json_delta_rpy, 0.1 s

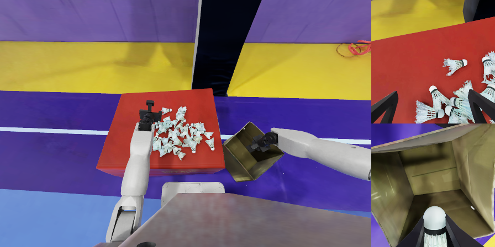R 402 -419 87, 0 2 -100, 91 40 1, 23. L 608 286 215, 80 7 -60, -3 -99 -16, 89. Base. Camera 161 59 937, 45 0 -90, 0 -100 0

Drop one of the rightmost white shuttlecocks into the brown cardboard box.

{"right": {"position": {"x": -0.1, "y": -1.0, "z": -0.2}, "rotation": {"roll": 0.0, "pitch": -0.2, "yaw": 0.5}, "grip": 0.53}, "left": {"grip": 1.00}}
